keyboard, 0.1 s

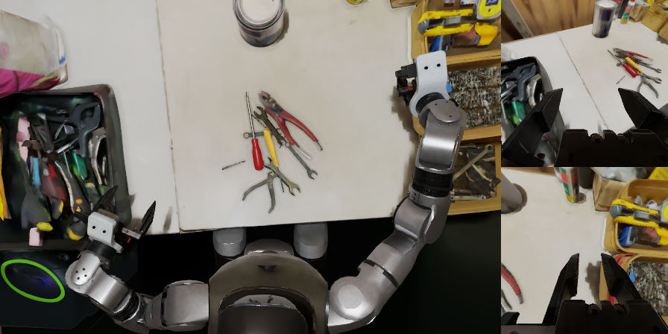R 274 738 121, -7 78 62, 98 -7 20, 31. L -285 693 -130, 31 59 75, 93 -3 -36, 82. Camera 874, -6 99 -9, 100 6 0

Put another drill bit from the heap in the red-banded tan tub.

R> a10 f4 s1 k1 q2
